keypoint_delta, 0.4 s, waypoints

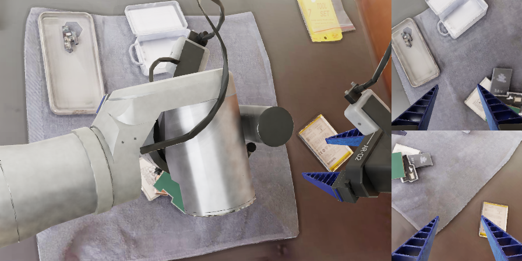R 415 629 258, -40 87 30, 61 0 79, 74. L 146 654 285, 0 89 46, 96 13 -26, 72. Camera 711, 30 87 38, 94 -33 0

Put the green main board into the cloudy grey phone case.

R500500500498500496503500504 L554506409508505481523488531
